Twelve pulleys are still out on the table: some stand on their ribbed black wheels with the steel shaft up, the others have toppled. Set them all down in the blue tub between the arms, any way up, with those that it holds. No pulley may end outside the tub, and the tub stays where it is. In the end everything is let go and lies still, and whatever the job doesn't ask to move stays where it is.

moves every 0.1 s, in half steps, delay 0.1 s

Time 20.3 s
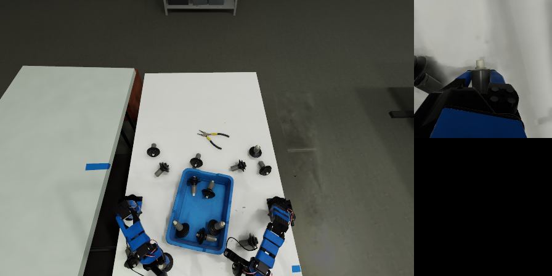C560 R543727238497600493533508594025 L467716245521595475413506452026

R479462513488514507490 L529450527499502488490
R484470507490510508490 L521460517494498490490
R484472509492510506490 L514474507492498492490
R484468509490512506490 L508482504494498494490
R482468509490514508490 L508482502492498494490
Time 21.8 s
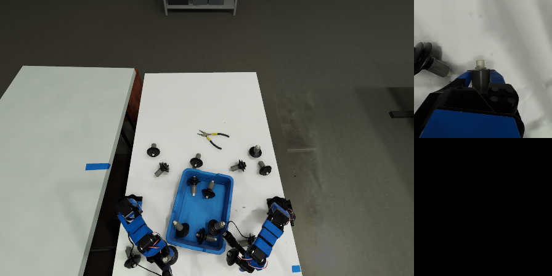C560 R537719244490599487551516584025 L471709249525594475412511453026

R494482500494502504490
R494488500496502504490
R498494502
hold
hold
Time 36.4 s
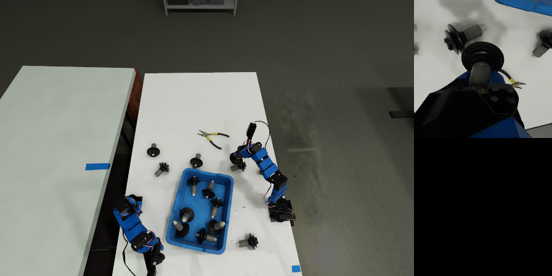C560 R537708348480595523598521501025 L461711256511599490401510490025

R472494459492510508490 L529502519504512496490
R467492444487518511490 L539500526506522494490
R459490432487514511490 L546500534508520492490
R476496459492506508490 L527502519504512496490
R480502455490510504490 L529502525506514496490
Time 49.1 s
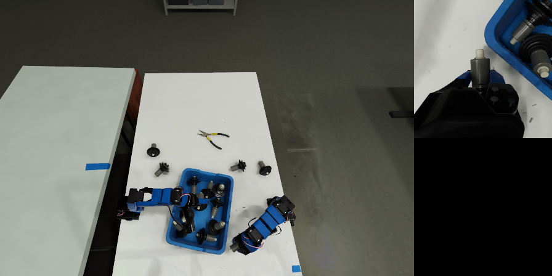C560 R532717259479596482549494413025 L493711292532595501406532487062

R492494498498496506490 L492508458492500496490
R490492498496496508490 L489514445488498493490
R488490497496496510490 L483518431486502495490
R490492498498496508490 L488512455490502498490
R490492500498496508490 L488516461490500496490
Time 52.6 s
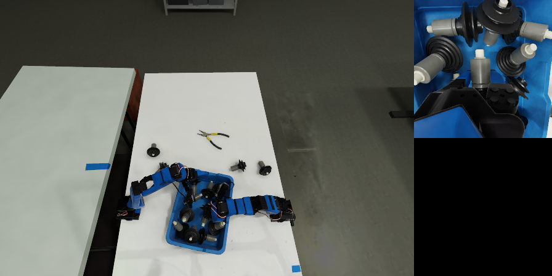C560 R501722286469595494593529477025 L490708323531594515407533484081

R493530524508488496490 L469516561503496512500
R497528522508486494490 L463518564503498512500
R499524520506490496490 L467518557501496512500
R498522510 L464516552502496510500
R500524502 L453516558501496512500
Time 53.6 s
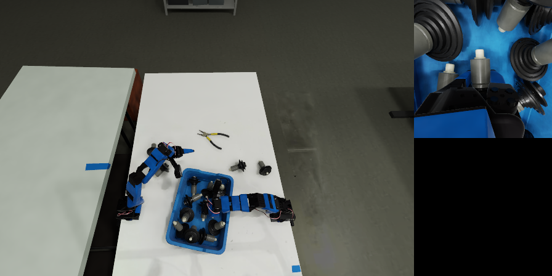C560 R501735292474596496596526490025 L473710349520595525405525482081

R500498500500498502516 L446516542500498510465
R500498500500500502513 L458518532498496508476
R510476500 L461518524496496508494
R520454501 L448516534498498510500
R524440507496512498500 L438518537496496510500
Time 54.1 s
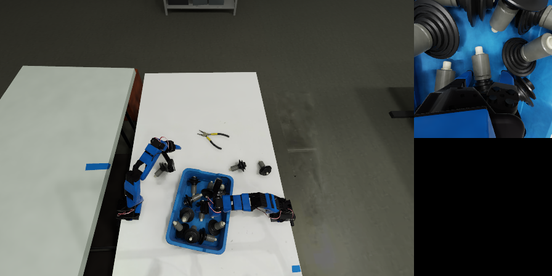C560 R501729292469595496595530490040 L464710356516595528404522482047

R523440515494526496500 L443518529496496510500
R515464515494522494500 L461514518496498506500
R510476535498520498500 L467516514496498506500
R519484555498524496500 L465516514496498506500
R523480567500528498500 L457518516494496506500
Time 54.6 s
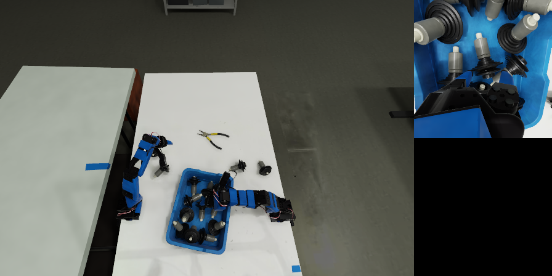C560 R505717297470595498593529477040 L454711362512595530403518481047

R516488543500520498500 L471518511494498506500
R520492543498520496500 L471518511494498506500
R527490555498526496500 L465518512494498506500
R529488561498530498500 L461520514494496506500
R533492558496532496500 L463520512494498506500
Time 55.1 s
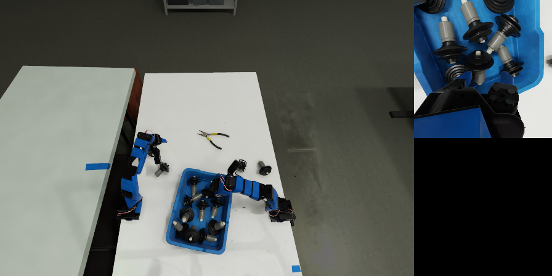C560 R510711311468595504586531460040 L447712365508595530403515480047

R539494558496536496500 L459524512492500506500
R534500546496528496500 L466522508494498506500
R536508544494530494506 L468524507492498506500
R542516550492536490506 L464528508490500506500
R530512535494526492500 L472524505490498504500
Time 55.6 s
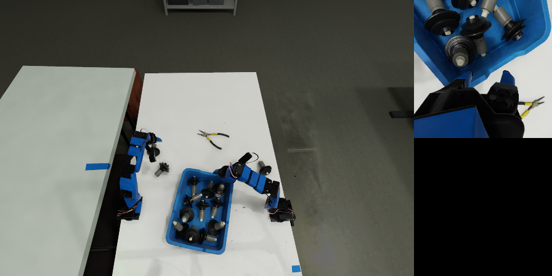C560 R519710325473596510574527438043 L440715368505596529403511480047

R534514534492526492500 L478526503490498504500
R546520542490536490500 L476532505490500504500
R535516532492528492500 L478528503492500504500
R535518526492526490500 L486526501494498502500
R549524532489532487500 L490530504494500502500
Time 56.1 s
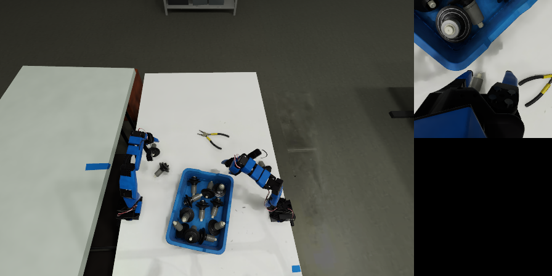C560 R527712334479597511560522423045 L437718369503597525403509479047

R539520526490526490500 L490526500492500502500
R531522517490522492500 L490520498492498502500
R531526517490522490500 L490520498492498502500
R533526518488524489500 L490518498492498502500
R524524511490518492500 L490516498492498502500
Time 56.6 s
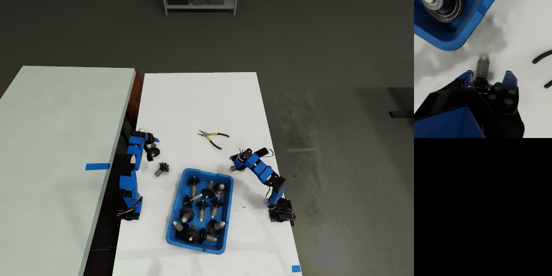C560 R535716340488599509545513412045 L437720370503596526402509480047

R518528507490514492500 L490518496490498502500
R514530505490512492500 L490516498492498502500
R512528503492510494500 L494508498
R510526502492510494500 L496506498
R510524502492510494500 L498504498
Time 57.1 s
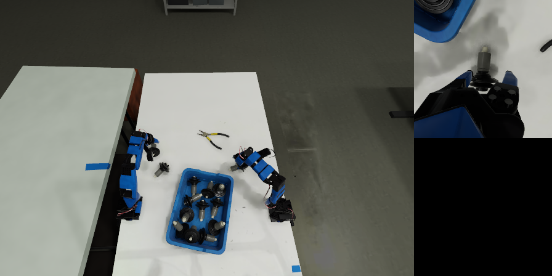C560 R539719342492599506536508407045 L436722370503597523403508479047

R510524502492510494500
R510526502492510494500
R508522500492508494500
R506516498494506496500
R504514496494504496500
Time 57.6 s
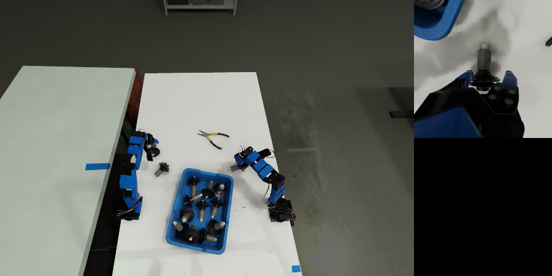C560 R541722344494600504532506405045 L436723370503597522403507479047

R504512498496504496500
R502512496496504496500
R502512496496504496500
R502508498
R500506498
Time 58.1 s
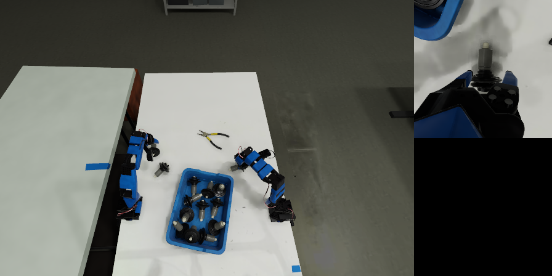C560 R541723343495600503530504405045 L436723370502597522403507479047

R500504500
hold
hold
hold
R500524500 L500524504
R500546500 L500546506
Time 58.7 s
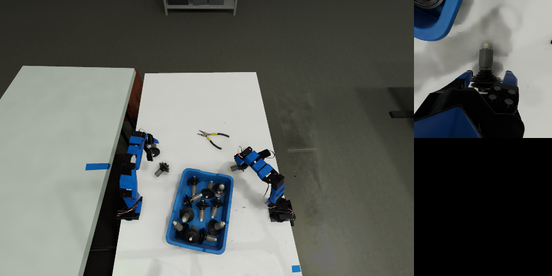C560 R541724343495600503529504405045 L436723370503597522403507479047

R502550498 L500552504496502500500
R502546498 L502548504
R502536498 L502538504
R502528498 L502530502
R500514506498502500464 L506516502500502500462
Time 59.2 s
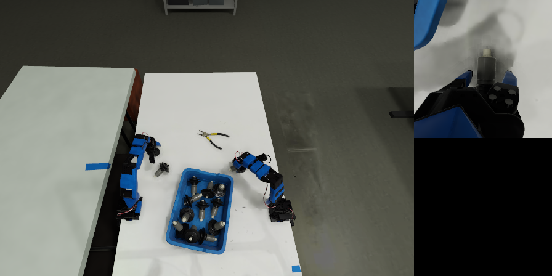C560 R541735344495600503529504405045 L436734371502598521402507479047

R497506512498502498464 L512508501500504500462
R500500508500502500475 L512502503502504500475
R502502500498500500485 L506502500500502500485
R502480500498500498485 L504482498500500500485
R500454502500500500485 L504460498500502500485
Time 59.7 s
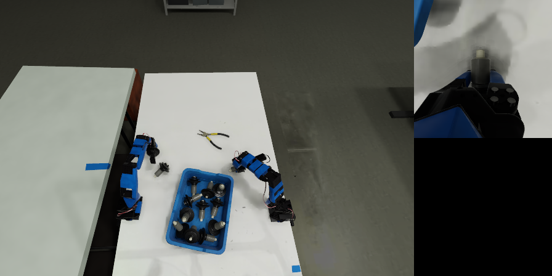C560 R541736344497600501529502404025 L436735372502598521402507480025

R482436499506490506490 L520444495502490496490
R462420502515480515490 L540430498512478491490
R444418491521472519490 L563430487513470485490
R433424479521468521490 L581428482515470481490
R455450484515478515490 L553456484509484488490
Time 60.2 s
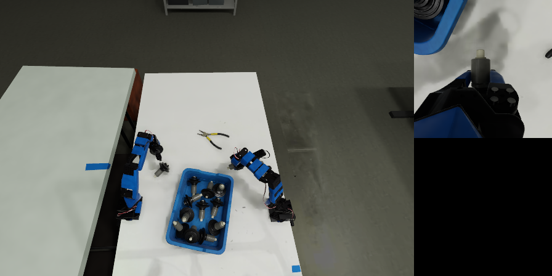C560 R536725344494600504534505406025 L442725369504598521407511465025

R482476495508490508490 L518482495504500496490
R496488500504494502490 L504488500
R498488500504496502490 L504488502506500498490
R498490500504496502490 L504486502506498496490
R498490500504496504490 L504488502506498498490
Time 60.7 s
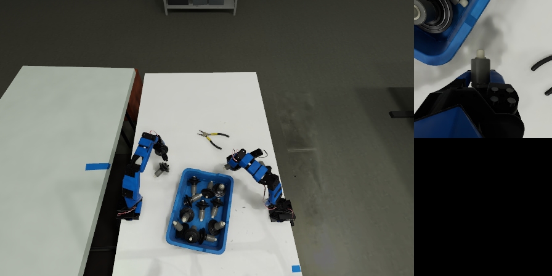C560 R531720341488599508542513410025 L449721367506597522409515461025

R498492500 L504490502
R500492500 L502494500
R500494500 L502496500
hold
hold
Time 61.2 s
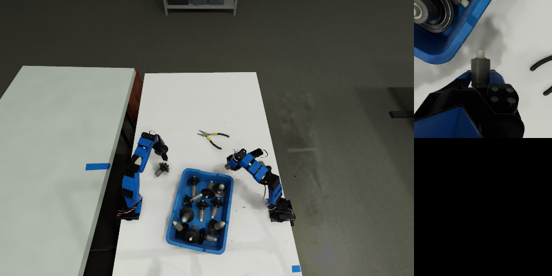C560 R531719341487599509543513411025 L449720367507597523410516460025

hold
hold
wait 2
R494494496502502502490 L506492496500496498490
R488488489502504504490 L512486493500494496490
R479474475502510510490 L527476479498488492490
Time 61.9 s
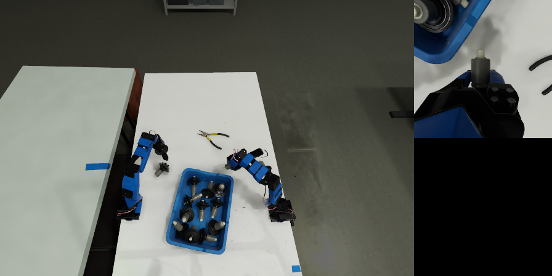C560 R530718341486599509543514411025 L449719367507597524411517457025

R470464465503514516490 L545466470499482488490
R464464456503514520490 L556472461499482488490
R462470452499514520490 L556486457495482488490
R462472446497512520490 L558488453493482488490
R478484467497506512490 L537496474496492494490
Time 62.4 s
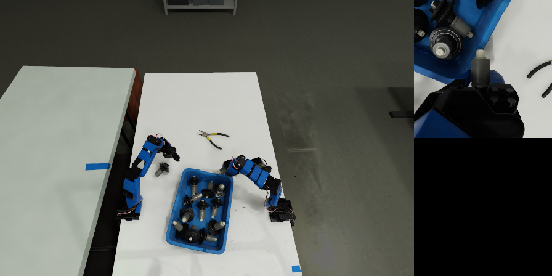C560 R523711331475596512531520407025 L461713358512596524423524440025

R475486469497508514490 L531496469496492494490
R470488459493514520490 L540498454490482492490
R464484446493512522490 L555496444490486490490
R478488463493508514490 L536498464494492494490
R480500463491508512490 L530498461494490494490
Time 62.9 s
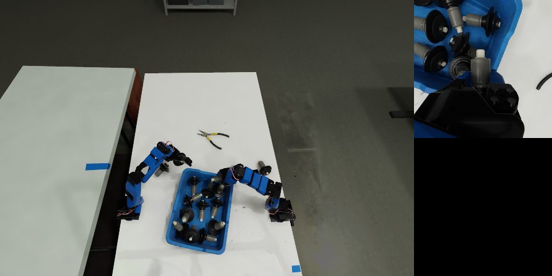C560 R516707321463592511521520404025 L471712349516597520434525429025

R474508453487514515490 L538498448490484492490
R471512441483512513490 L547498436490486492490
R482506459490508510490 L530498459492490496490
R488508459488508503490 L524500457492490498490
R488512451482514501490 L531502443490484494490
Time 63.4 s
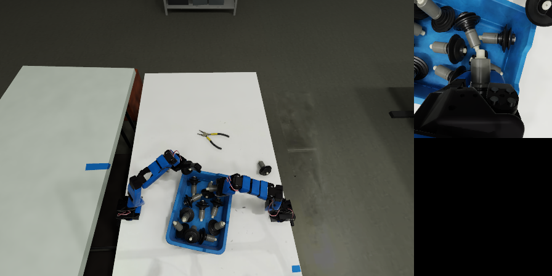C560 R511709311455589507509512401025 L480711338519597517447524419025

R485516441480514501490 L535504430488486495490
R490514461486510499490 L522502453492490498490
R496522458486512491490 L516508455490488500490
R498526450480518489490 L519516443486482503490
R497524444482516491490 L519518433486484505490
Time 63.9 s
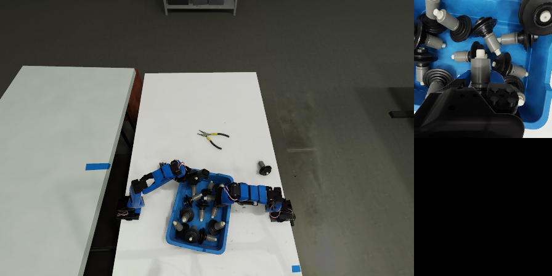C560 R509711301455589501498500400025 L485712326520597511461519410025

R496534456484520489490 L510532446488480509490
R496548464485524487490 L506544456489478512490
R493560478490518492490 L499546474491488518490
R496566490494510492490 L497542488493498522490
R502556498498506492490 L498534496497498514490
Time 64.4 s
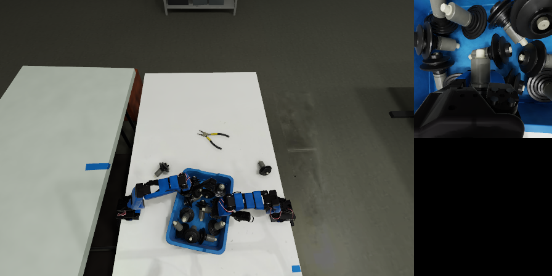C560 R508721291460592495481487403025 L488720313510599504476507403025

R504540498 L502528498
R502524496498502498516 L500520494500502504516
R502514494498502496516 L496510492500504504516
R508480496498502496513 L496484492500504502512
R516452501 L498462494500502498500
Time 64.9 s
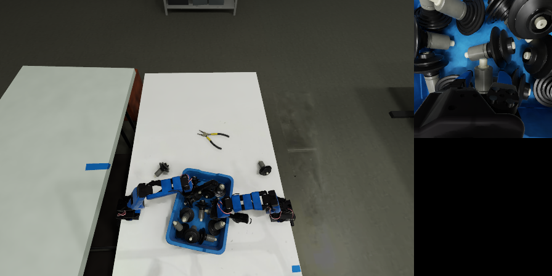C560 R508725291461592495481487403038 L488723313508600504476505403038

R511452515506490500500 L492460498502498492500
R505464524512478505500 L490466502503492484500
R509484530518470501500 L473474513500482494500
R508494536518470499500 L459490524496474506500
R520502539520472493500 L454496534496470508500
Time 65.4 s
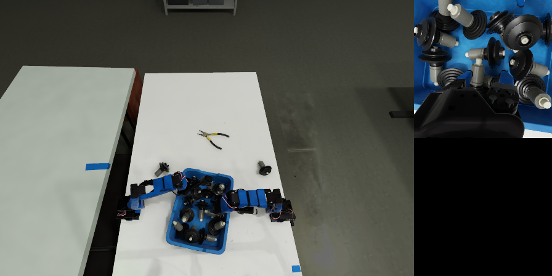C560 R509714295456590497499496400040 L486713313519598507484510402039

R532504544521472487500 L450502536496470510500
R536506544519472485500 L452506534495472512500
R536508546519472485500 L454508534496474510500
R540508546517470481500 L452510532494474510500
R544504544515472481500 L455512530494474510500
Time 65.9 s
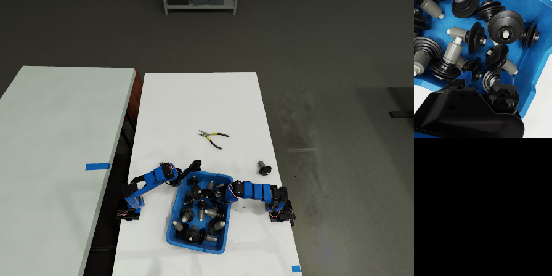C560 R516713305463593502529514405040 L475711322515599509508508401039

R546502544513472481500 L457512528494476510500
R550502544513472479500 L457512524494476510500
R552504546511472480500 L459512522494478508500
R552504546509470480500 L459512522494478508500
R556504547507470478506 L461512520492480510507
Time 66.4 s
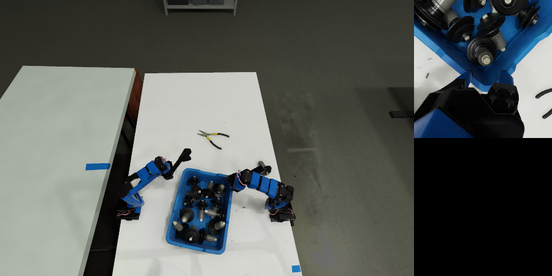C560 R527711317474596507559522422040 L465712329510599509529506404039

R558504545505470480506 L463514518492480510507
R558506545505470482500 L467518514492482508500
R560508545503470482500 L467518513492484508500
R562510543501470482500 L469520513492486508500
R564512541501470484500 L473524513492486508500
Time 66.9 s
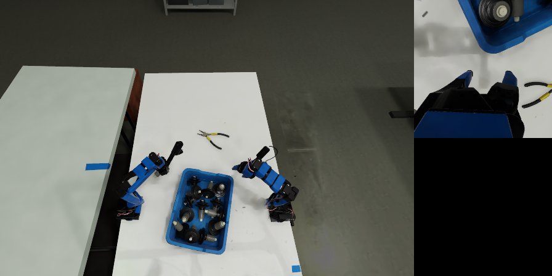C560 R541711329485598510583518448045 L458714334505600506545504411046

R541512522498486490500 L482518505492490506500
R541512522496486490500 L484516505492492506500
R555514531499470488500 L482520507492490506500
R541514522496486490500 L486516503492492506500
R539514518494484490500 L486514501492492506500
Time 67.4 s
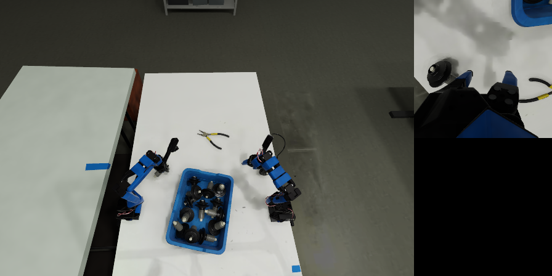C560 R553712337491599511595512470045 L454716336504600506552503415046

R553516526495468488500 L484516503490490508500
R563520531493470488500 L482516503490490508500
R561526527487470487500 L484516501490490508500
R555530525484468491500 L486518501492490506500
R545532520484472493500 L488522501492492506500
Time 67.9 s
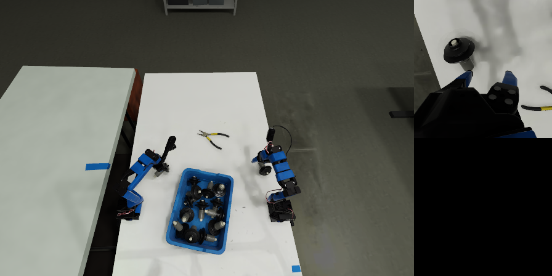C560 R566714344497600508600503500045 L452717338502600504558502418046

R530526511486484495500 L490520498492494506500
R524518507486482497500 L492522496492496506500
R526514507488476497500 L494524498492498506500
R518512505490486498500 L494520498492498506500
R508520498486496499500 L492516496492498506500
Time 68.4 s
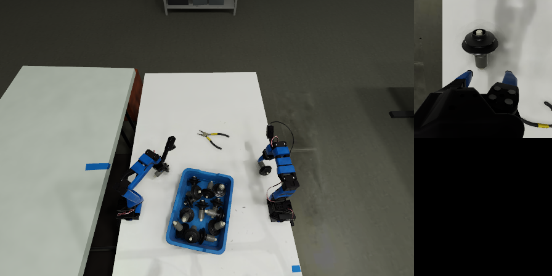C560 R573717348499600503597500522045 L451720338501600503560502420046

R504526496486498499500 L492516496494498506500
R504528496488498499500 L492516498494498504500
R506526496490498500500 L494514498494498504500
R504526496490498500500 L494512496494498504500
R504528496490498500500 L494512496494498504500
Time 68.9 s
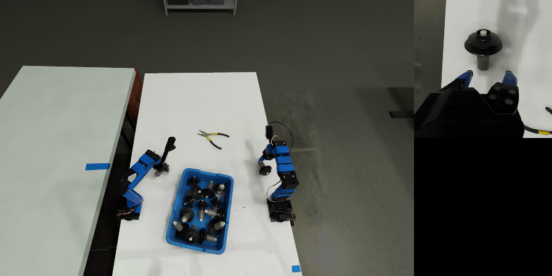C560 R574720348500600500597500526045 L451721338501600503560502420046

R504526496490498500500 L494512496494500504500
R504520494490500500500 L494512496494500506500
R502514494492502500500 L496508498496498504500
R502512496492502500500 L496506498
R502512496492502500500
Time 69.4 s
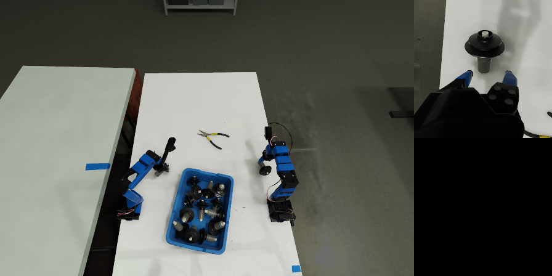C560 R574722349500600499596500527045 L450722338500600501560501420046

R502512494492502500500
R502512494492502500500
R502508498
R502506498
hold
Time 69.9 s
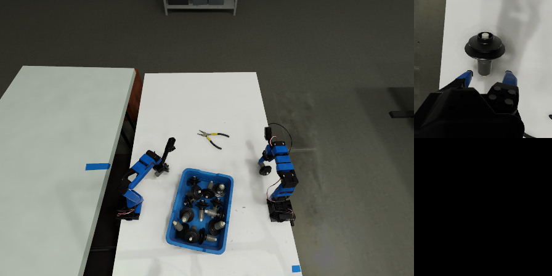C560 R575723348500600496596501527045 L450723338499600500560500420046

hold
hold
R500524498 L500524500
R500548498 L500546500
R500552494 L498550498
R500546494 L500544500
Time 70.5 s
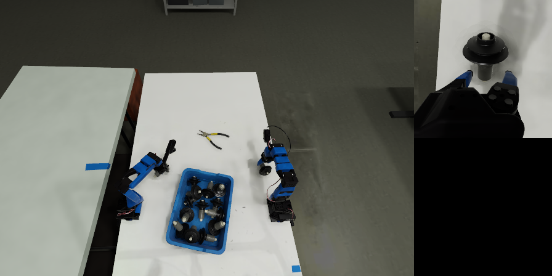C560 R575728348500600496596501527045 L450727338500600501561501420046

R500534496 L500534500
R500526496 L498528498
R492514498500496500464 L496514504500498500463
R486506495500492500464 L492502508498494500463
R490500498500494500475 L496498508500494500475
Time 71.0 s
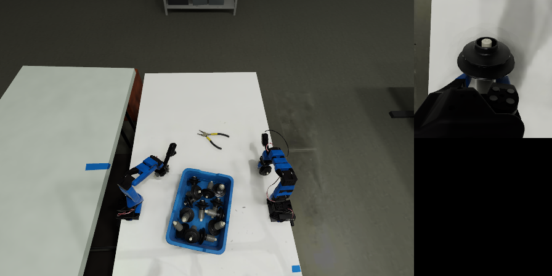C560 R574736348500600496596501528029 L449736339499600500562500422029

R496500500500498500485 L500500500500500500485
R498476500500498500485 L500478502500500500485
R498454500500498500485 L500456500498500500485
R482444493504510500490 L526434497506506496490
R464434498516522501490 L554416499519512489490
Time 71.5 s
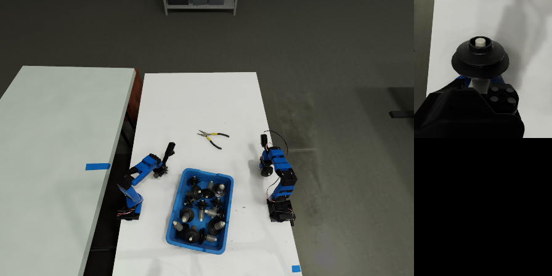C560 R574733345501599490596502527025 L448732337496600494564498423025

R445434483516528501490 L575418481519518487490
R433432475516532503490 L584424468517518485490
R457456486512516503490 L553452480513512487490
R484480499510502502490 L520478495508506492490
R498488504506502502490 L506488498504502496490
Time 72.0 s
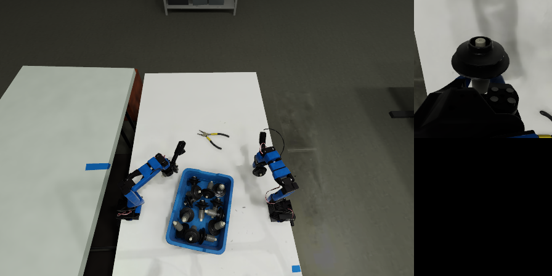C560 R563722341500600497600500509025 L462719333503600504556502417025

R498490504506500502490 L506488500504502496490
R496490502506500502490 L506488500504502494490
R498490502 L506488500504502494490
R498492502 L504492500
R498494502 L504494500
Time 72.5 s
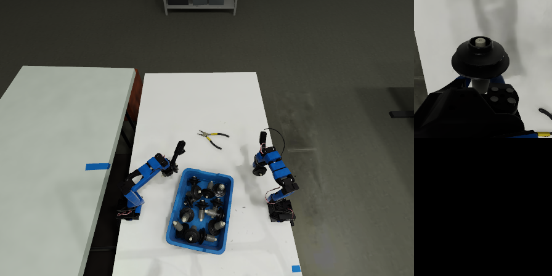C560 R563721341500600499600500509025 L462718333503600504556502417025

L502496500
hold
hold
hold
hold
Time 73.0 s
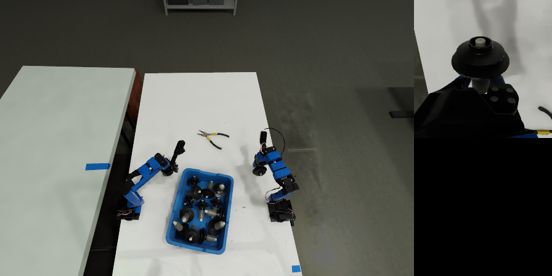C560 R563721342499600499600501508025 L462717333504600505556502417025

R498498498500502500490 L510492494502502498490
R496498500 L521484489502506496490
R494496500502504500490 L539478474504512492490
R492494498500506500490 L552480462504514490490
R492496498 L548484462502514492490
R492496498502504500490 L544492460500512494490
